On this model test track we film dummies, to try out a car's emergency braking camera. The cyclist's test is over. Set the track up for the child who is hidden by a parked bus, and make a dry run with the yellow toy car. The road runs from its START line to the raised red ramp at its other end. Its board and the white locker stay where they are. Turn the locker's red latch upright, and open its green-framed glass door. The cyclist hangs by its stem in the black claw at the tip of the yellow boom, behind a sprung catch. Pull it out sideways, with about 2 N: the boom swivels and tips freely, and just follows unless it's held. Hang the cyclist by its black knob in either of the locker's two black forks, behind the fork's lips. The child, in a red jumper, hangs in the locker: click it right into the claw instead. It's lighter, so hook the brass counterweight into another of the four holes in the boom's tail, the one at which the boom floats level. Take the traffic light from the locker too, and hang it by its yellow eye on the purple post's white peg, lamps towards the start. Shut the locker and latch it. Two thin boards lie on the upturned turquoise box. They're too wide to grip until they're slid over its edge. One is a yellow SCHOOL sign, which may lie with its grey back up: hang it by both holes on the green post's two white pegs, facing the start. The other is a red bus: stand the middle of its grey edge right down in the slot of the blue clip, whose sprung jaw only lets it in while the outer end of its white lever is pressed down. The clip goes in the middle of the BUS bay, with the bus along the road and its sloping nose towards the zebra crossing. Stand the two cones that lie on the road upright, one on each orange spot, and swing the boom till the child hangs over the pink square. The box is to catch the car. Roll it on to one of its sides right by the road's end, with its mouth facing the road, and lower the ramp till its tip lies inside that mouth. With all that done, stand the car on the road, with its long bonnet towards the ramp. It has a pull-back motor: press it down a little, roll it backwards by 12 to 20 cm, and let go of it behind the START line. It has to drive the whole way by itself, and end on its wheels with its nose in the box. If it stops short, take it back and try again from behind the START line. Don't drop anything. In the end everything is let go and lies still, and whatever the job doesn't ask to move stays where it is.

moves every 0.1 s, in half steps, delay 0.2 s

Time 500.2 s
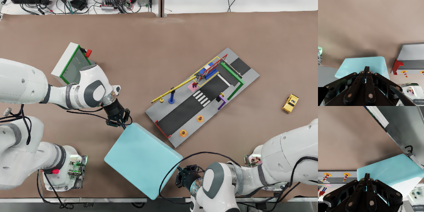C570 R520735257468586541422502437000e610593269 L454734306525584452585504552000e376591287

R478410502502514505500 L507420495507512492500
R479410500502514505500 L507418495506514494500
R478410499502514505500 L507420495505514496500
R479412500503514506500 L508420498505516496500
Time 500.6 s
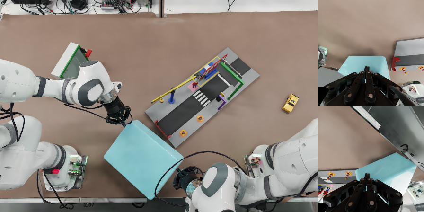C570 R518728254474589538419501442000e616591265 L455727308522587456588503548000e367591287

R480416503503516506500 L507426499505516496500
R481422506504516505500 L507432499505516496500
R482428508504516505500 L504438500504514497500
R482432508504516505500 L504442500504514497500
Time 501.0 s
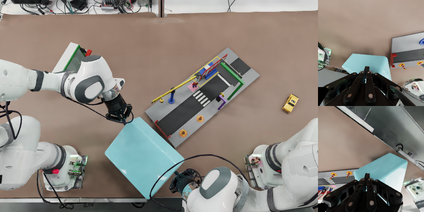C570 R515721251478590537416501446000e618591262 L457720309518589457591502542000e364591286

R482436508504518505500 L504444500504516497500
R483438507503518504500 L504446497504516497500
R481440506503518504500 L504446497504516497500
R482442504501516503500 L505446496504516497500
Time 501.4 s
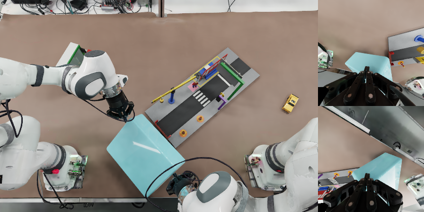C570 R513716250481591537412501452000e619591262 L459716311515590459593501536000e363591285

R484442505499514502500 L499446493505514498500
R487444507497510501500 L497444489504510500500
R491444509497506501500 L492442485506506501500
R495442513497504501500 L488440484505504498500
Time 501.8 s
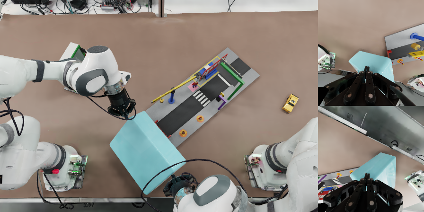C570 R511711248484592536410501457000e619591262 L461712312512591461595501531000e363591285

R502442522 L491440488505504498500
R510442528503504504500 L493444492
R520450538506506506500 L501454498
R527458542508506507500 L506466501
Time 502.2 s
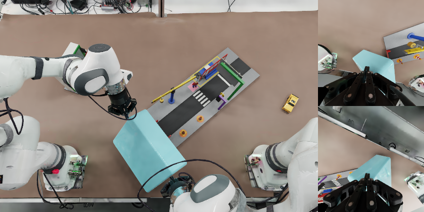C570 R510708247487594531410501457000e619591262 L461707312510593464595502530000e362591284

R531470544510504507500 L508480502
R533482543510504507500 L507494499
R528492540509504509500 L505506498
R524500536507504508500 L505514496
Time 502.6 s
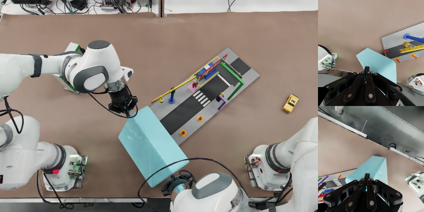C570 R512707249488594531409502458000e622590260 L463705314511593465595500530000e362591284

R520508529507504508500 L506518494
R518514526505504507500 L507526492
R516518525505504507500 L503532490
R512520525505504507500 L501534489
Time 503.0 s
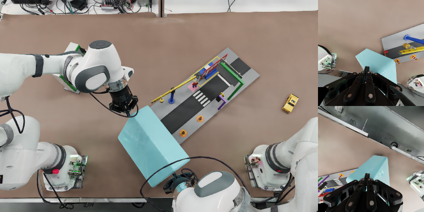C570 R513708250488594532409502458000e623590260 L463707315511593465595501531000e363590284

R510518524504504509500 L500534488
R507520520504504509500 L498534487
R506522519504504509500 L496534486
R500500500500500500500 L500500500500500500500
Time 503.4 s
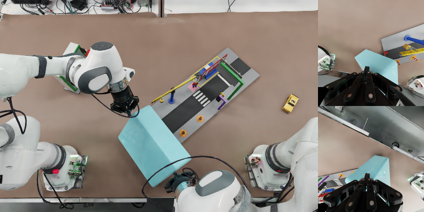C570 R514711251487594532410502457000e623590260 L464709315510593465595501531000e366590285

L500500500
hold
hold
hold
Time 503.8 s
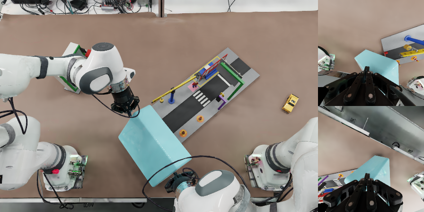C570 R514711251487594532410503457000e622590260 L464710315510593465595501531000e367590285

hold
hold
hold
hold
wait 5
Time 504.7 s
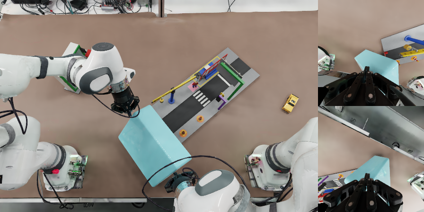C570 R514711251487594532410502457000e622590260 L464710315510593465595501531000e367590285

hold
hold
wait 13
R504504502
R504504502
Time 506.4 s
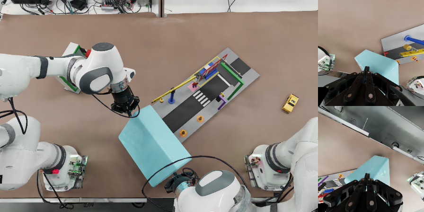C570 R514710251487594532410502457000e623590260 L464710315510593465595501531000e366590285

R502504505 L502498496
R498504508 L504498493
R496504511 L506498489
R494504515 L509498487
R491504513 L506498485
R489504512 L504498484
R485502508499500502500 L500496479499500502500
R477502504 L493494476498500504500
R470500497497500505500 L483494468494500506500
R460500490493500508500 L474492461493500508500
R451502482493500510500 L466492454493502510500
R443504478492502511500 L459494450493502510500
R437508473491502513500 L452496446492500511500
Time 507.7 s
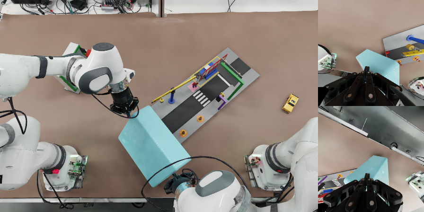C570 R512710249484594531410499456000e622590260 L462709313507593463595505531000e365590285

R432512470489502512500 L447498442490500510500
R429518468487504511500 L444502440490500510500
R427522467484504512500 L442506439490500510500
R428528465484504512500 L440512438492500511500
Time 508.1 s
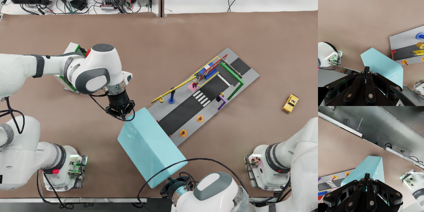C570 R506709244478593528411493455000e619591262 L456708309502591459595512530000e362591285

R427532467484504512500 L440514438492498511500
R430536469485504510500 L442518439492498511500
R434540471484506509500 L444522440492498511500
R437542473485506508500 L448524445492498511500
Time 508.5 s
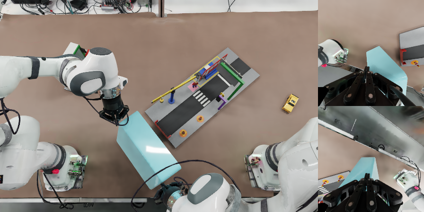C570 R498710239471593523412484455000e613592266 L448709303496589455594519529000e358591284

R443542478487506507500 L454524450493498510500
R455540487489506503500 L466520459494498506500
R461538492489506503500 L473520462495498504500
R465536497492506502500 L477518467497496505500
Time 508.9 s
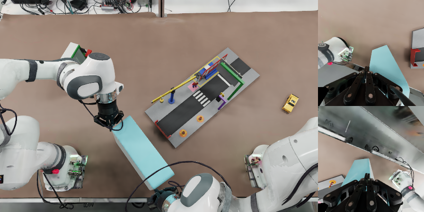C570 R492712234467592519413477456000e606594270 L442712298491587451593525528000e356592284

R469536499494506503500 L480516471498496504500
R471534503495506502500 L485514474
R471534503495506502500 L486514476499496502500
R471534503493506501500 L486514476499496502500
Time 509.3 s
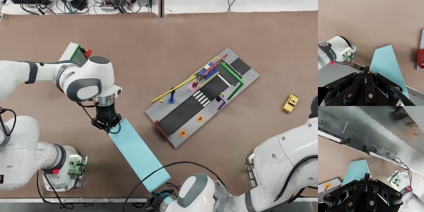C570 R490714232465592517414475456000e603595271 L439713295488585449592528527000e356592284

R470532504495508502500 L487512477
R472532505495508502500 L488512480499496502500
R474530506495506502500 L490510481
R475528509496506500500 L493508483
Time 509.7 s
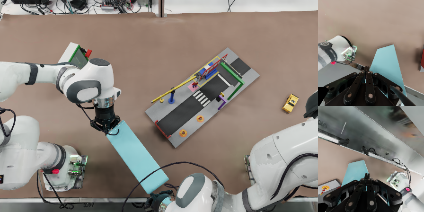C570 R489715230463592515414473457000e601596272 L437715294487585449592530526000e356592284

R478526511496506500500 L496506486
R480524512496506498500 L498506487
R480524512496506498500 L498504487
R480524512498506499500 L498504487
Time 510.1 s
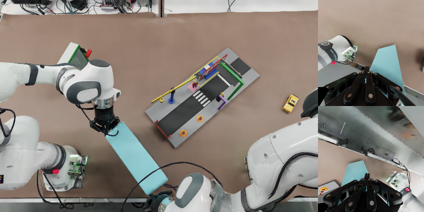C570 R488716230463592514414472457000e600596272 L436715293486584448592531526000e355592284

R480524512498506499500 L498504487
R480524512498506499500 L498504487
R480524512496508498500 L498504487
R480524512496508498500 L498504487
R480524512496508498500 L498504487
R480524512496508498500 L500504488
R480524512498508499500 L500504488
R480524512498508499500 L500504488
R482524513498506499500 L500504488
R482524513498506499500 L500504488
R485524508498506499500 L495504493
R488524505498506499500 L492504498
R491524500496506498500 L487504502
R496524495496506498500 L485504508
R502524488496506498500 L478504515
R508524477496506498500 L471504523
R524528461498504499500 L460510540500496496500
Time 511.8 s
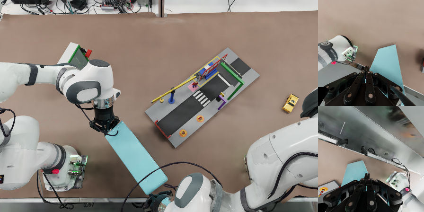C570 R488716230463592515414472457000e600597272 L436715293487584448591531527000e355592284

R538532443501502498500 L452518556499496493500
R545554447511492497500 L460548556499494486500
R550576454518482496500 L474574547499492477500
R543576467514484496500 L484574534502492480500
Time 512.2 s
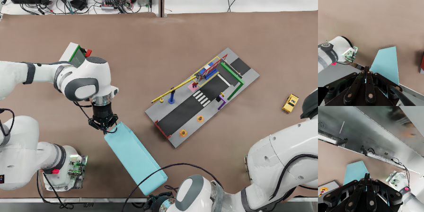C570 R489716228462591517415473455000e600597271 L434716298490584446591529528000e354592284

R541594475515480492500 L494588524500490479500
R538604480520476493500 L504598523500490479500
R534596475515480492500 L501588523501492485500
R537602470515480492500 L496598528503494486500
